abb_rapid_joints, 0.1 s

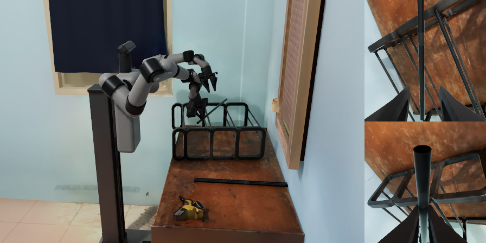R joints 35 155 93 -129 -53 -51 -3, 374 3 300, 32 24 -92, -92 31 -24, 10. L joints 29 98 76 -135 30 15 -83, 412 239 381, 30 -20 -93, -89 29 -35, 34. Camera 456 -1689 893, -10 93 -34, 99 11 0
T_ROB_R: MoveAbsJ [35.0,155.3,93.1,-129.4,-53.4,-50.7,-3.3], vmax, fine, tool0;
T_ROB_R: g_MoveTo 10.0;
T_ROB_L: MoveAbsJ [28.6,98.3,76.4,-135.1,30.3,14.9,-83.5], vmax, fine, tool0;
T_ROB_L: g_MoveTo 34.2;

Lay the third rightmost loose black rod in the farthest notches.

T_ROB_R: g_MoveTo 0.0;
T_ROB_L: MoveAbsJ [29.9,100.3,70.8,-130.6,33.4,8.1,-79.0], vmax, fine, tool0;
T_ROB_L: g_MoveTo 34.6;
